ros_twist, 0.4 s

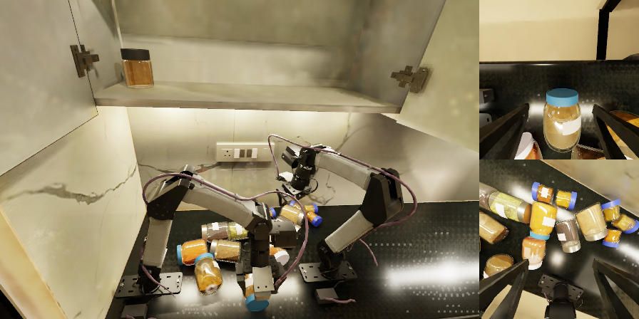R 204 -207 214, 18 10 -98, 44 -90 -1, 89. L -84 -34 117, -31 -4 -95, 2 100 -5, 89. Camera -455 107 758, 87 -13 -47, -11 -99 6

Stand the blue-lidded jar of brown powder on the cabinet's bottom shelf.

right_twist: {linear: {x: -0.001, y: 0.002, z: -0.001}, angular: {x: 0.00, y: 0.01, z: 0.00}}
right_gripper: {position: 0.090}
left_twist: {linear: {x: 0.000, y: 0.001, z: 0.000}, angular: {x: 0.00, y: 0.01, z: -0.01}}
left_gripper: {position: 0.090}
